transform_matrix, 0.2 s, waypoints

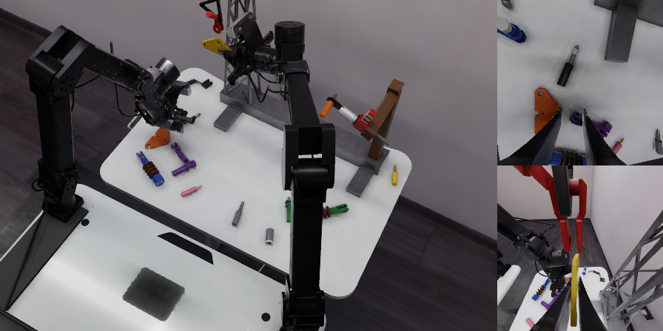R 417 106 316, 7 96 -28, 100 -7 -1, 6. L 342 222 48, 27 -17 -95, 6 -98 20, 30. Camera -399 -397 1233, 51 27 -82, 48 -88 0
right matrix: 0.028 0.997 0.066 0.417 0.274 -0.072 0.959 0.106 0.961 -0.009 -0.275 0.316; gripper: 0.006
left matrix: 0.962 0.062 0.267 0.342 0.111 -0.979 -0.173 0.222 0.250 0.196 -0.948 0.048; gripper: 0.030

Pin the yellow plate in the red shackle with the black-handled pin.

right matrix: 0.028 0.997 0.067 0.417 0.274 -0.072 0.959 0.106 0.961 -0.009 -0.275 0.316; gripper: 0.000
left matrix: 0.906 -0.113 0.407 0.361 -0.043 -0.983 -0.179 0.230 0.421 0.145 -0.896 0.050
